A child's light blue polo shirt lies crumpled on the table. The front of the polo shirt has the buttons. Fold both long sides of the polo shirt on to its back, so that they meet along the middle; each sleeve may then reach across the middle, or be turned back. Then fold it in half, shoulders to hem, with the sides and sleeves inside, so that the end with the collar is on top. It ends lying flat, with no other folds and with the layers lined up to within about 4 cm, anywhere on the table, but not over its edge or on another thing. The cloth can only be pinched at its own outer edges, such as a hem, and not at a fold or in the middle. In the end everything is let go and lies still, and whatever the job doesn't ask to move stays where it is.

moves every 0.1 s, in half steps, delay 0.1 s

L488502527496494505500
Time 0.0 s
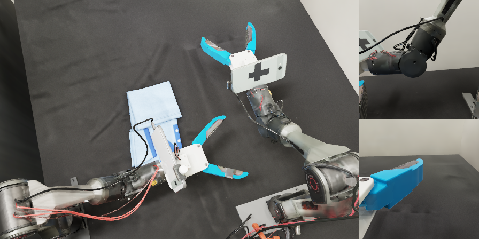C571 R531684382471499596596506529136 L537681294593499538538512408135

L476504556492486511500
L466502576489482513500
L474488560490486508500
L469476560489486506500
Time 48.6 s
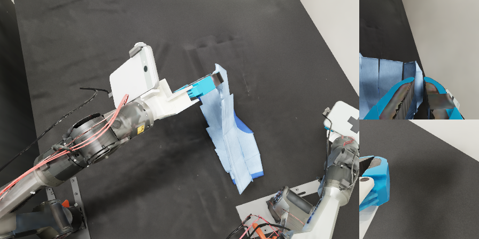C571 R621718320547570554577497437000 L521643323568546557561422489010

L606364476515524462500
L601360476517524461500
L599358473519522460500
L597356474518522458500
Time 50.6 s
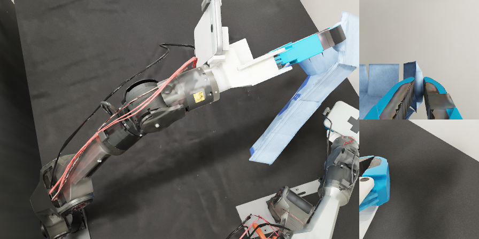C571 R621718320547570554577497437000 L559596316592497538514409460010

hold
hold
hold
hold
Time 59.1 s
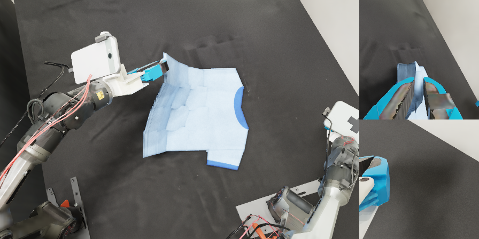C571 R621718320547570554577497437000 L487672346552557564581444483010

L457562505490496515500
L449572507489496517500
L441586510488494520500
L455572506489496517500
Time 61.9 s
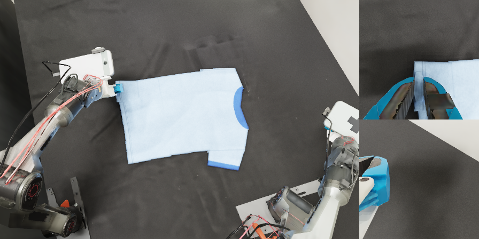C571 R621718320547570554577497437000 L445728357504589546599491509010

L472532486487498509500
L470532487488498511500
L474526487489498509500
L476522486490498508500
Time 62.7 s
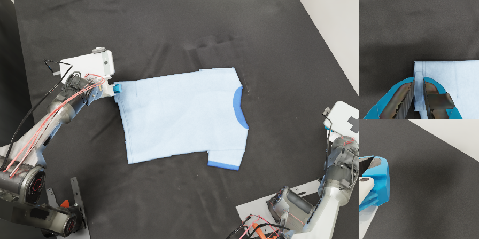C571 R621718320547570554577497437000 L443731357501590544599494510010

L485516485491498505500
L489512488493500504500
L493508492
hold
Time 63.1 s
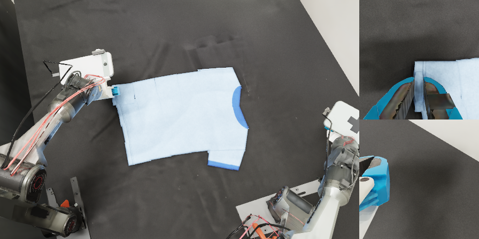C571 R621718320547570554577497437000 L441733355499592540599496511010

hold
hold
hold
L501498502502500499518
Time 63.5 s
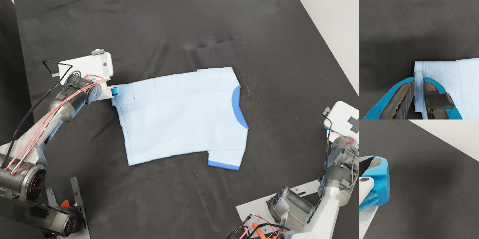C571 R621718320547570554577497437000 L441733355499592540599496511010

L501498502502500499518
L501498502500500500511
hold
hold
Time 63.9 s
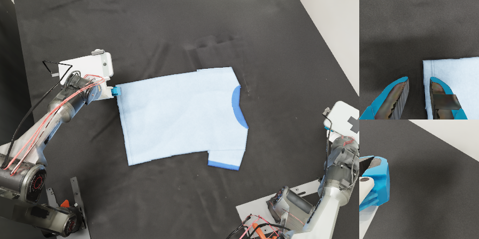C571 R621718320547570554577497437000 L441733355499592540599496511027

hold
L500500500500500500528
L501500502500500500528
L500500500500500500514
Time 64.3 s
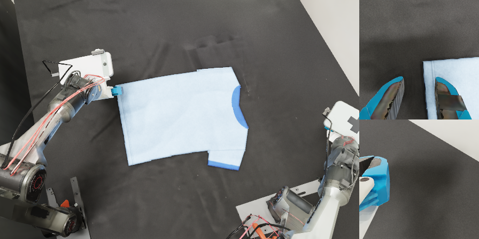C571 R621718320547570554577497437000 L441733355499592540599496511047

L500500500
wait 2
R497500504500498500500 L502470499499498498500
R497498506500496500500 L502440499
R497498506 L502436499
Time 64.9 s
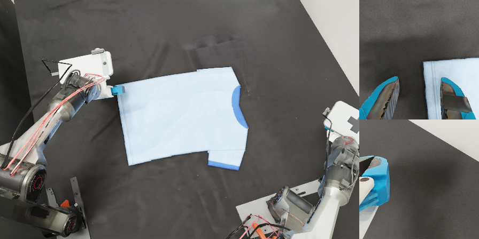C571 R621718320547570554578497437000 L440731355498592539599497511054

R488492527494484497514 L506452499499488489500
R479484548490472494507 L507474496496480484500
R466476567485460490500 L509492495493472479500
R458480569483456489500 L511496496494468476500
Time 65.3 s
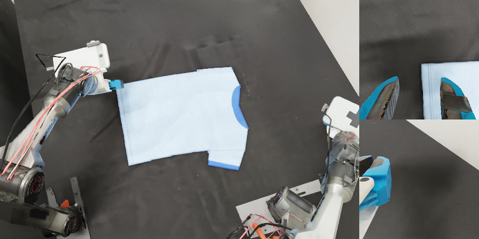C571 R619715325544570557583494444006 L441724356500592539598493516054

R451486568484454491506 L512500498493466474500
R450490566481454490506 L513502499491466475500
R444490568483452489507 L513502499490466474500
R440490570484454491500 L513500499491466475500
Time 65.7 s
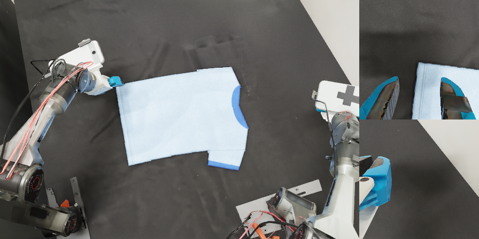C571 R612713336533573560593485467010 L442724356504593536593483533054

R436492565485452490506 L513500499489466476500
R432494563485454490500 L514500501489466476500
R452498540489468492500 L512500500492476482500
R449502540490468494500 L512502500492476482500
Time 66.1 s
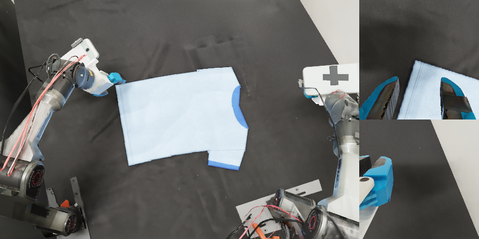C571 R602711348522576562597478493017 L443724356509594533584475549054

R444502543489464492500 L512502500492476482500
R453502535492470493500 L512500500493478483500
R443502538492468493507 L512500500493478483500
R435502540491464491507 L513500502492474482500
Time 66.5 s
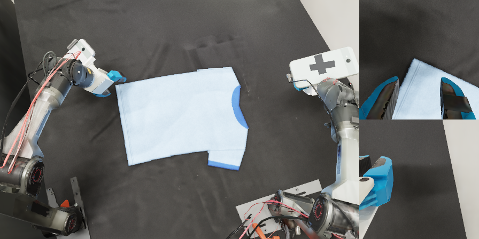C571 R595711354515577562596474510019 L444724357513594531576471558054

R449502532492470493500 L510500501491478484500
R440504533492468493500 L512500500490478482500
R432504535492464493500 L513500502492476482500
R443504529492470493500 L513500502493478483500
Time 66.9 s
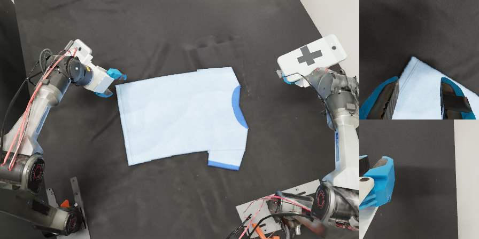C571 R587711361508579561592470527024 L445724357516594529567468567054

R436506529492466493507 L513500502493478483500
R427508529493464492507 L512500505492476482500
R438508525493468492500 L511500503491480484500
R431508524493466492500 L511500503491478484500
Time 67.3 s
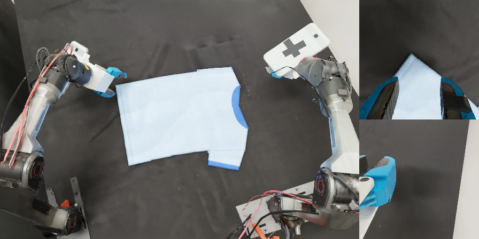C571 R577711366500581559584468544030 L446724358520594528557466575054

R422508525493462492500 L514500504490476482500
R435508520494468494500 L511500503491478484500
R430510518494466494507 L512500505492478482500
R419512519493464492507 L514500504492476482500
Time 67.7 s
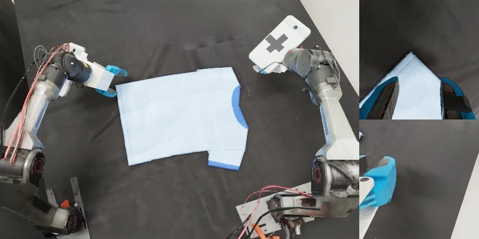C571 R566712371493582557574466558032 L447724358523594526546465582054

R431510515494468494500 L514498504493480483500
R424512512496466493500 L512498505491478484500
R419512510496464493500 L513498507490476482500
R430512509496468493500 L510500506491478484500
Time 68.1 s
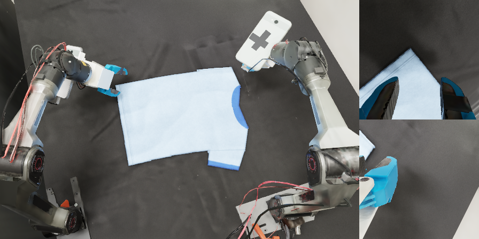C571 R555713374486583554561464571037 L448725359527593526535466587054

R423512506496466493507 L512500505490478482500
R415514503496464493507 L513500507490478482500
R426512502497468495500 L513498507491480484500
R423514501497466495500 L513498507492480482500
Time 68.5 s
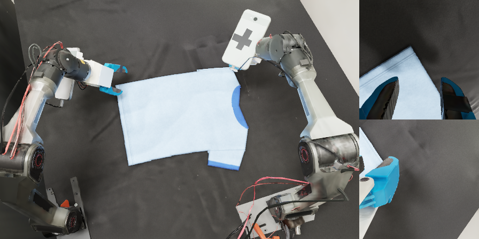C571 R544715376480584550546463581043 L449725360531592525523467592054

R415516499496462493500 L513498507492478482500
R424514499496466493500 L512498505491480484500
R421518493499466494507 L512500505490478482500
R415518487499464494507 L511500508490478482500
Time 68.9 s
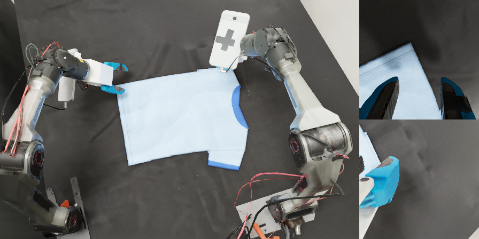C571 R532717377474585545530462588045 L450725361535590525512469594054

R423516488499466494500 L509500509491480484500
R420516487499466494500 L510498510490480482500
R421516484499466494500 L512498509490480482500
R425516484498466496500 L512496509491480484500
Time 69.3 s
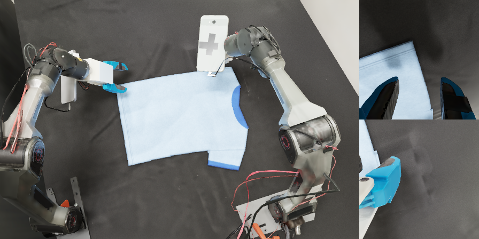C571 R519719376469586541513461591050 L451726362538589524501473596054

R448512485498476496500 L510496506493486488500
R455512484498480496507 L509496504496488489500
R460510486498482496507 L507498505496488489500
R460510486499482498500 L509498504494488489500
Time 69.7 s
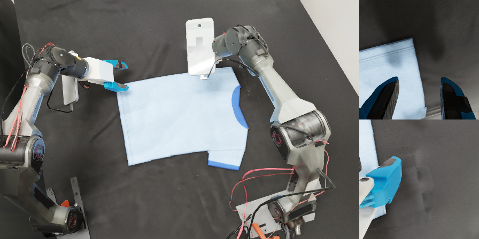C571 R511721375465586537501461592055 L452725363541588525494476597054

R464510485499484498500 L506500503495488491500
R469508485499486498500 L506502503495490491500
R474506489499488498500 L506500503496492493500
R474504489499488498500 L505500504496492493500
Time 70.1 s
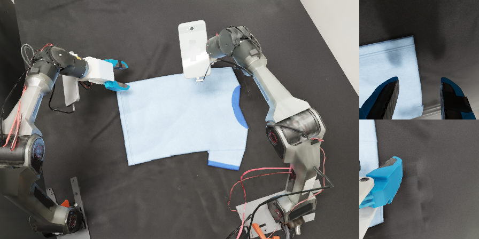C571 R506723374464587534494461592056 L452726363543587525490478597054

R475506488499488498500 L505498504496492493500
R474506487499488498500 L505496504498490492500
R480506488499490498500 L505496504499492494500
R485504490497492499500 L504498503498496496500
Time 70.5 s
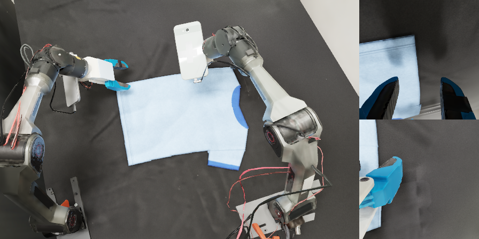C571 R503723373463587533490461591056 L452726364544586525486480597054

R489502492497494499500
R491502491
R493502492
R493502492
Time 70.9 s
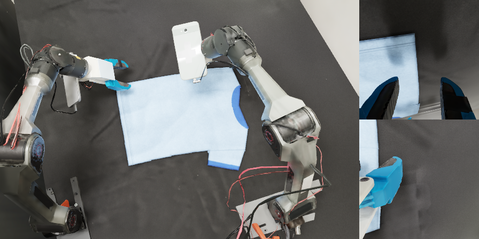C571 R503723373462587533489461591056 L453726364545586525485480597054

R493502492
R494502494
R498500496
hold
